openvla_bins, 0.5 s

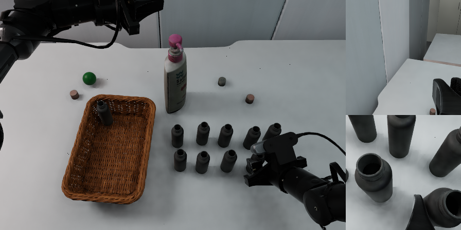R 211 111 682, -23 -17 96, 95 -28 17, 41. L -32 -221 543, 90 -25 35, 41 76 -50, 9. Camera 696, -1 -55 -84

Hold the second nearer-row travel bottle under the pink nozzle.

129 128 128 128 129 129 59 128 128 128 128 128 128 22
